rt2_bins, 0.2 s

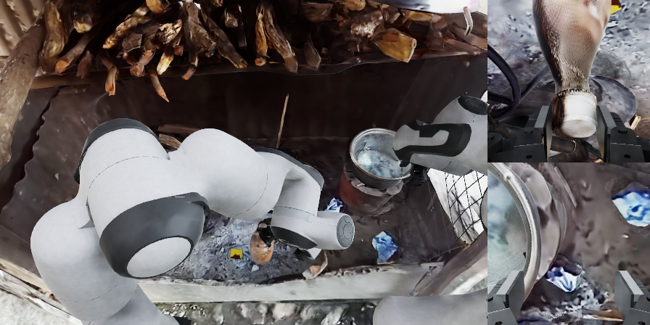R 495 -420 356, 17 0 -98, -98 0 -17, 60. L 319 22 270, 41 50 -77, -83 56 -7, 29. Camera -123 55 1099, 64 5 -76, 8 -100 0

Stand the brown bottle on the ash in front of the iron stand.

0 128 128 128 128 128 128 74 128 128 128 128 128 128 255
